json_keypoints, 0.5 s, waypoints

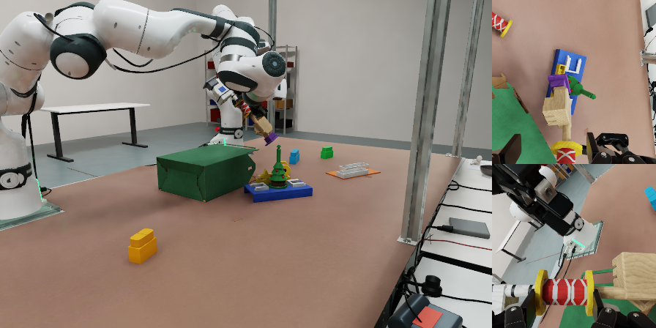R 390 108 302, -70 61 -37, 63 27 -73, 60. L 375 203 329, 41 -31 -85, 80 -32 51, 70. Camera 1120 -907 397, -57 79 -24, 81 58 0
{"right": {"points": [473.6, 34.4, 346.3, 364.7, 96.9, 330.9, 414.9, 118.6, 272.3]}, "left": {"points": [325.1, 240.5, 431.3, 411.0, 188.7, 351.6, 338.6, 217.2, 306.0]}}

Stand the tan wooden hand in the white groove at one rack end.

{"right": {"points": [477.8, 41.3, 347.5, 379.7, 110.1, 325.9, 403.8, 122.7, 295.4]}, "left": {"points": [340.0, 235.9, 412.0, 427.4, 186.3, 332.4, 355.2, 214.7, 286.5]}}
